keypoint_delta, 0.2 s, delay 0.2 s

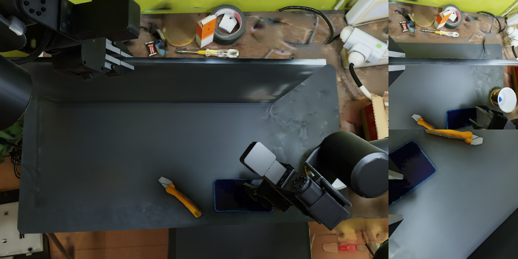R 155 768 71, -29 92 25, 61 -3 79, 46. L -110 520 238, 44 89 12, 0 14 -99, 10. Camera 867, 2 97 23, 100 -2 0

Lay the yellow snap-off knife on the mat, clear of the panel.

R402526455474481526481483521 L500500500500499509500502490
